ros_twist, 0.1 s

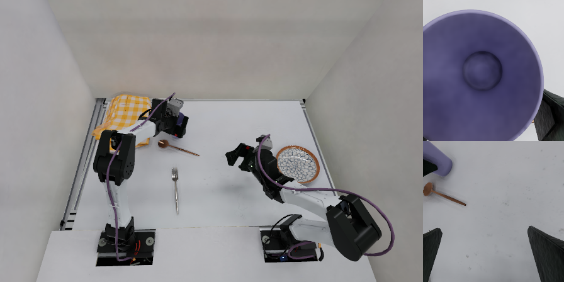R 304 -123 130, 88 34 -34, 11 -83 -54, 96. L 499 151 69, 63 -38 -67, -50 -87 2, 96. Camera -192 15 950, 57 -3 -82, -2 -100 2

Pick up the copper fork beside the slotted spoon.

right_twist: {linear: {x: 0.000, y: 0.000, z: 0.000}, angular: {x: 0.00, y: 0.00, z: 0.00}}
right_gripper: {position: 0.096}
left_twist: {linear: {x: -0.074, y: 0.039, z: 0.067}, angular: {x: 0.02, y: 0.02, z: 0.00}}
left_gripper: {position: 0.092}
